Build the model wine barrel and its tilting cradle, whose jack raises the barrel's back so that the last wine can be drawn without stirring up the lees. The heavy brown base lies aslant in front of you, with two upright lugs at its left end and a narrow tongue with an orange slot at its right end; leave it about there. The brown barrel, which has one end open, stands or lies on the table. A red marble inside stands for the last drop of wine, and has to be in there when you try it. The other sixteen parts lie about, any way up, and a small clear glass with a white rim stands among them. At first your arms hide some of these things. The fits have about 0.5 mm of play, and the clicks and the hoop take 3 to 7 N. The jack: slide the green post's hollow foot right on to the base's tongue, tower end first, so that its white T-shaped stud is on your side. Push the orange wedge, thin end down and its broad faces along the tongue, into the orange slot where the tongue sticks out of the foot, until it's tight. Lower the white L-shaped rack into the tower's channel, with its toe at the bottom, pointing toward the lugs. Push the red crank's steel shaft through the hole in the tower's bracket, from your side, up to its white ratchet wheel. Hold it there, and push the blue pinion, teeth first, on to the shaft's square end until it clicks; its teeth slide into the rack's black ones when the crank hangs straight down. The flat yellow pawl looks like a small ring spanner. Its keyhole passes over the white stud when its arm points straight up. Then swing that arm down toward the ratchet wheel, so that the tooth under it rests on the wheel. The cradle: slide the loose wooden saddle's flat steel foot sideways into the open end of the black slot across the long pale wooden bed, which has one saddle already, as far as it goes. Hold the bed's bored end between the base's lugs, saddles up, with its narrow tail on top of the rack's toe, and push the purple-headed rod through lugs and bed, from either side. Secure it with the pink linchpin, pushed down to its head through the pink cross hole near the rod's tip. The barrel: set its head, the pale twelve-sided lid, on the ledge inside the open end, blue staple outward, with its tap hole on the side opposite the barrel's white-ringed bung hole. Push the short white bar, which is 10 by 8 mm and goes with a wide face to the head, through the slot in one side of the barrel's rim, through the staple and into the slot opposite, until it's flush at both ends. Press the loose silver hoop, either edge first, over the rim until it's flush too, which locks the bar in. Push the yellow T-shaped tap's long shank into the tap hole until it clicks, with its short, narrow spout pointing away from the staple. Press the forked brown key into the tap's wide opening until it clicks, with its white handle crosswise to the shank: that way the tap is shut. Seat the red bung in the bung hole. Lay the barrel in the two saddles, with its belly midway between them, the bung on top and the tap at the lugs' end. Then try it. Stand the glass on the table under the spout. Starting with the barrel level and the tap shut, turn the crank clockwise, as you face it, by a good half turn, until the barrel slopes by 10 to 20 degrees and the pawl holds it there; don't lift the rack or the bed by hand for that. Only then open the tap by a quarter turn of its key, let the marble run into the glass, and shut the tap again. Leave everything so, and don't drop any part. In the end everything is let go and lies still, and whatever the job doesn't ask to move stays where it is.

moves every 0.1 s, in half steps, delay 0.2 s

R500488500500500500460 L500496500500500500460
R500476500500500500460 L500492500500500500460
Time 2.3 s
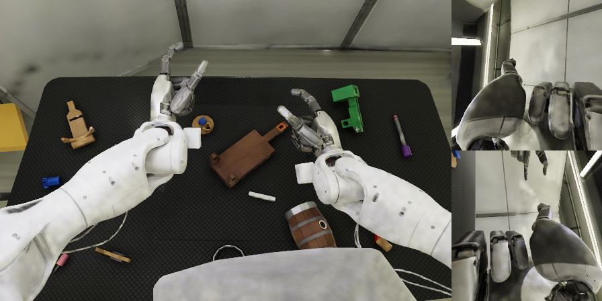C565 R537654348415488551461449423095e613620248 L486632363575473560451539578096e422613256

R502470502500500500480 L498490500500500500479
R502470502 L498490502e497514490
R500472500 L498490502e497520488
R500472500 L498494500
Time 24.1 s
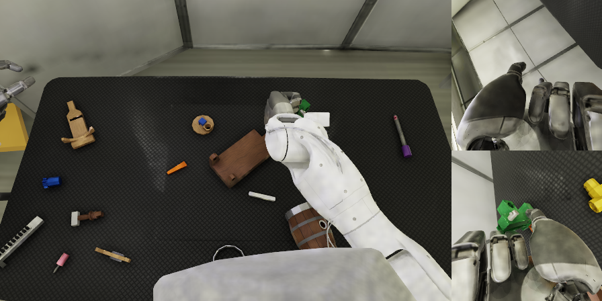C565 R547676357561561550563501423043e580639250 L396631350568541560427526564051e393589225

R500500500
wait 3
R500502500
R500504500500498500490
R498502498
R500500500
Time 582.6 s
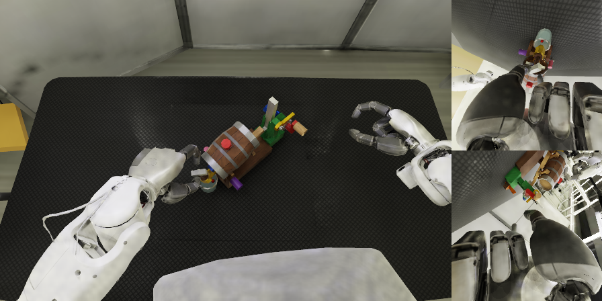C565 R578658339418549529468502405033e631605233 L485660310542589520488483598026e412636211

L504504500500502500494
L504506502500502500494
L504506502e515514493
L504502500500500500494e517516493
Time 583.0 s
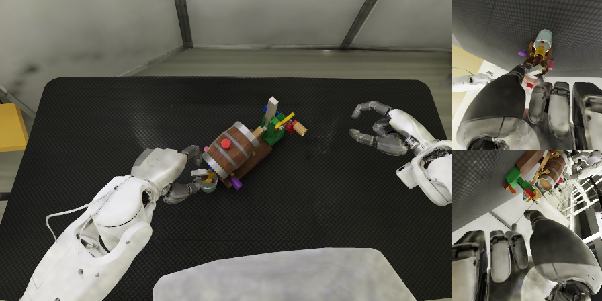C565 R578658339418549529468502405033e631605233 L486661310542589520489483598023e413637211

L506502501500500500493
L504502502500500500492
L504502500500500500495
L502500498500500500492
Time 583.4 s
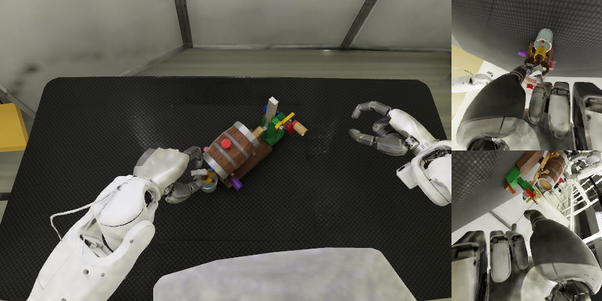C565 R578658339418549529468502405033e631605233 L487661310542589520489483598014e415639210

L502500498500500500493
L500502498500500500493
L500502498500500500493
hold
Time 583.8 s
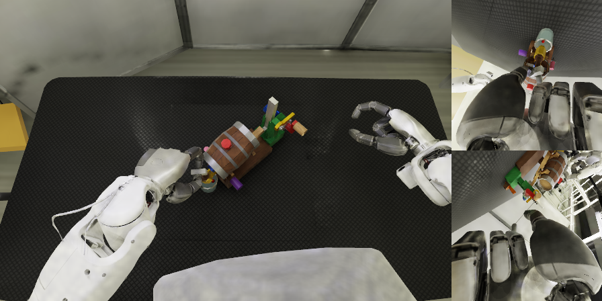C565 R578658339418549529468502405033e631605233 L487662310542589520489483598010e415639211

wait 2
L500500500502514502493
L500500500504526504493
L500498500504530504493
L500498500504530504493
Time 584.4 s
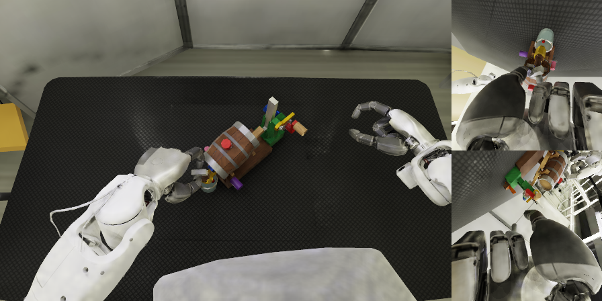C565 R578658339418549529468502405033e631605233 L488662310542589518496482598009e414637212

L498500500505530507493
L498500500505530507493
L500498500504530504493
L500498500504530504493e483468533
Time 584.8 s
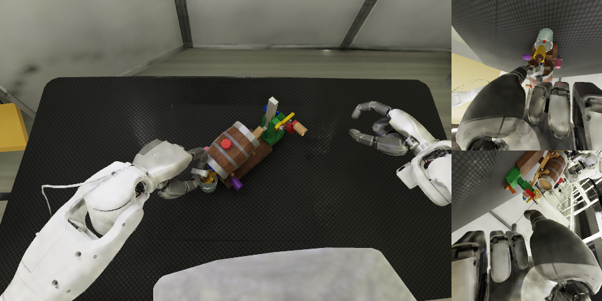C565 R578658339418549529468502405033e631605233 L488661310542590512516479596009e410633216

L500500500506530505493e483466533
L498500500505530507493
L498500500505530507493
L498500500506530505493
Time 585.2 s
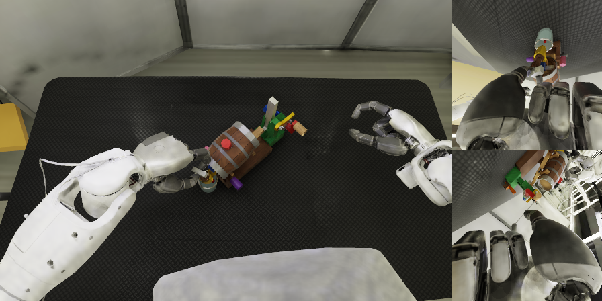C565 R578658339418549529468502405033e631605233 L488661310541591505541477588009e407626223

L498500500506530505493e493466536
L500500500505530507493e493462539
L498498502505530507493
L498498502506530505493
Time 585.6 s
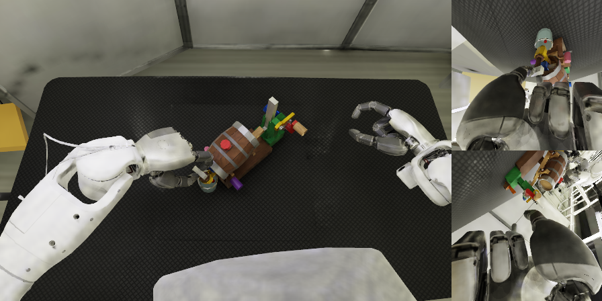C565 R578658339418549529468502405033e631605233 L488662310538593500560475576009e406622229

L500500500504516502493
Le495486508
Le493486505
hold
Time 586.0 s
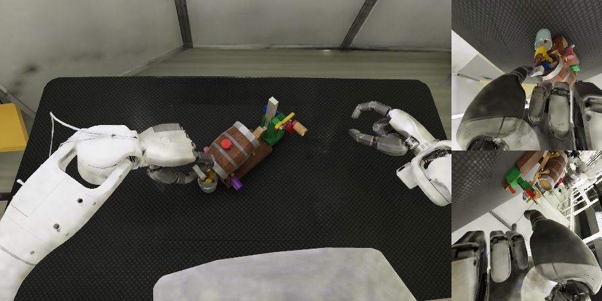C565 R578658339418549529468502405033e631605233 L488661310535594497572475565009e407619234

hold
hold
hold
hold
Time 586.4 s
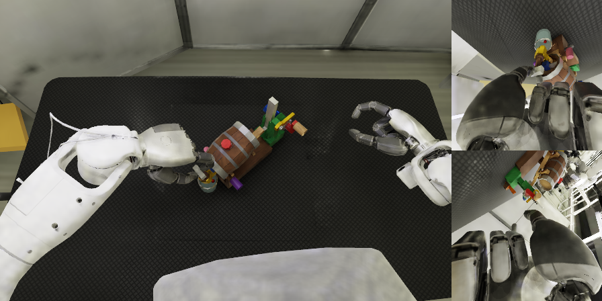C565 R578658339418549529468502405033e631605233 L488661310535594497572475565009e406618235

L500498502500500500514
L500498502500500500506
L500498502500500500511
L498498502500500500507e491472511
L496496504e489464513
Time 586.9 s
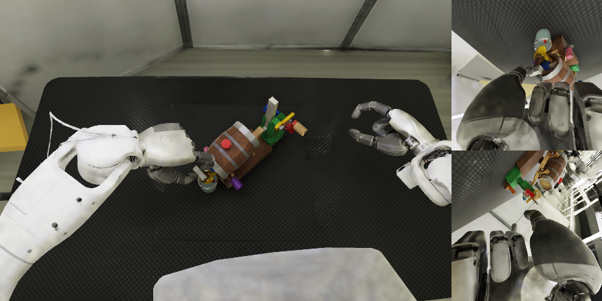C565 R578658339418549529468502405033e631605233 L487661310535594497572475565014e406617235

L491494507
L494488503
L494480503
L488468505500500500507e488464505
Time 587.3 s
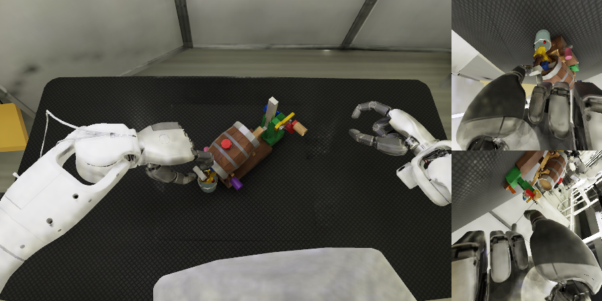C565 R578658339418549529468502405033e631605233 L487661310535594497572475565018e404612237

L484460505500500500507e484458505
L486426505
L496398500
L500434504
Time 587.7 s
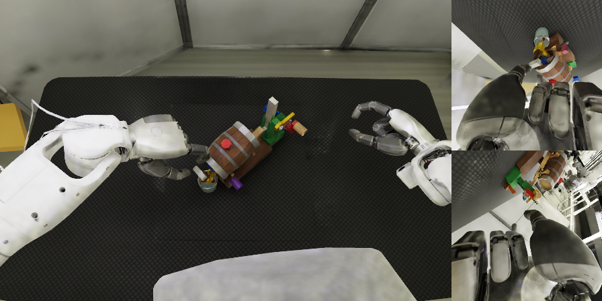C565 R578658339418549529468502405033e631605233 L484653311535594497572475565024e402607237

L500484502
hold
hold
hold
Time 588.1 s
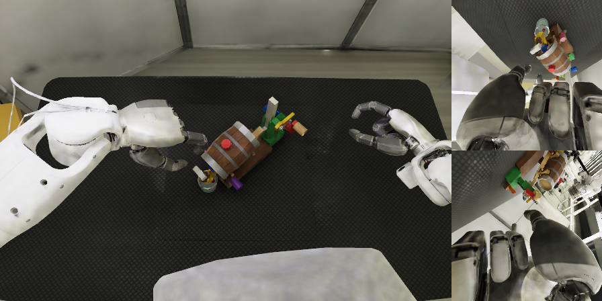C565 R578658339418549529468502405033e631605233 L484642311535594497572475565024e401604237

L501498508498496496500e502506500
L504494528494482481500e506520499
L501494554485464463500e511540491
L483500575476446448500e516556483
L454514586471434441500e518566474
L420536587465426441500e519570466
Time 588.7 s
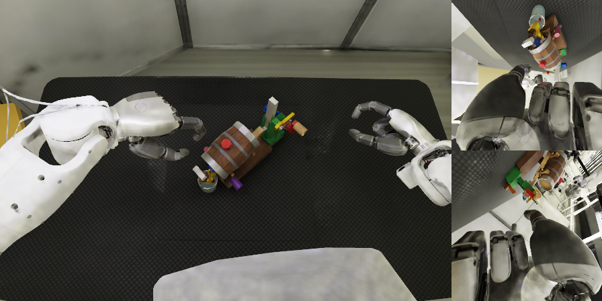C565 R578658339418549529468502405033e631605233 L483641320553584499552468580024e403610235

L395558577461424444500e520566458
L383574556462430452500e518556457
L393572531469444463500e515542461
L431550512480466478500e508524475
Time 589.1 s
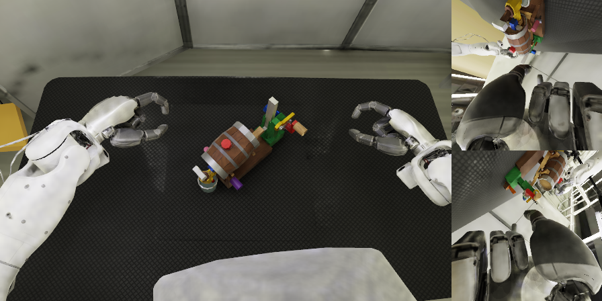C565 R578658339418549529468502405033e631605233 L465650337580557518490483598024e406623228

L474520504493488491500e503508490
L494502501
hold
hold
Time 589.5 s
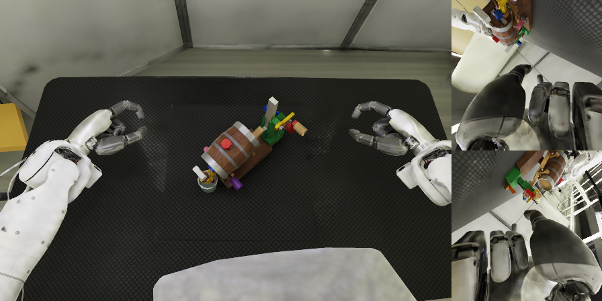C565 R578658339418549529468502405033e631605233 L453658340583549528469498595024e408628223

hold
hold
hold
hold
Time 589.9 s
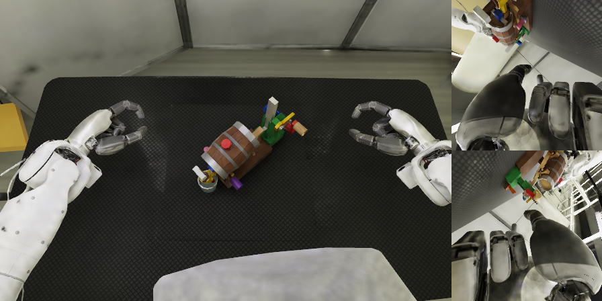C565 R578658339418549529468502405033e631605233 L453658340583549528469498595024e408628223

hold
hold
hold
hold
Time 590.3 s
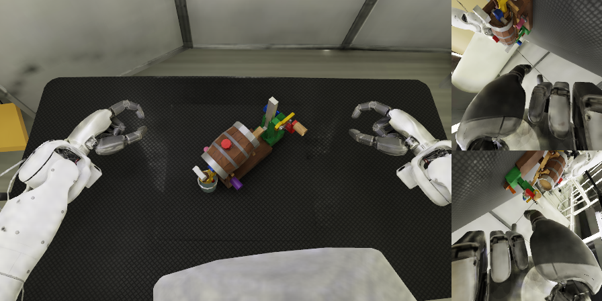C565 R578658339418549529468502405033e631605233 L453658340583549528469498595024e408628223

hold
hold
hold
hold
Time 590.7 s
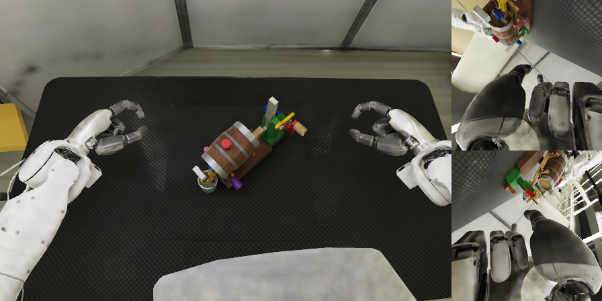C565 R578658339418549529468502405033e631605233 L453658340583549528469498595024e408628223

done
